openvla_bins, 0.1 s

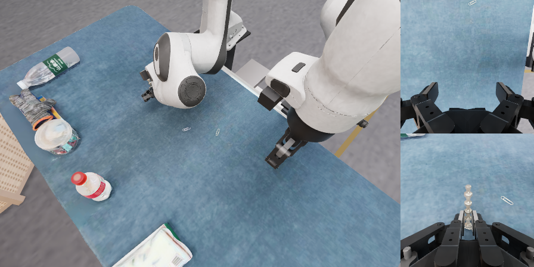R -164 -159 773, -45 -20 87, 80 -53 29, 11. L 178 28 445, 2 43 90, 72 -63 28, 85. Camera 661, 0 -46 -89

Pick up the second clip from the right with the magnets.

126 125 125 121 134 124 0 128 128 128 128 128 128 254
